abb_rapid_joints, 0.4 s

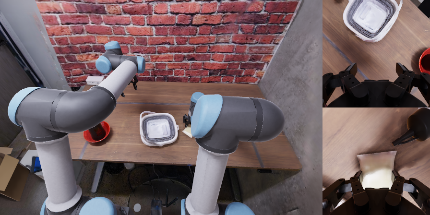R joints -184 -66 117 -141 -90 35, 527 -152 17, 0 0 -100, -63 -78 0, 58. L joints -188 -64 77 -96 -102 128, 644 244 225, -14 -20 -97, -71 70 -4, 85. Camera -98 22 906, 67 2 -74, 3 -100 0
T_ROB_R: MoveAbsJ [-183.8,-66.1,117.1,-141.0,-90.1,34.9], vmax, fine, tool0;
T_ROB_R: g_MoveTo 58.5;
T_ROB_L: MoveAbsJ [-187.8,-64.2,76.6,-95.7,-102.3,127.9], vmax, fine, tool0;
T_ROB_L: g_MoveTo 84.7;

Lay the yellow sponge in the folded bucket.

T_ROB_R: MoveAbsJ [-183.8,-68.7,116.3,-137.7,-90.1,35.3], vmax, fine, tool0;
T_ROB_R: g_MoveTo 18.4;
T_ROB_L: g_MoveTo 84.6;
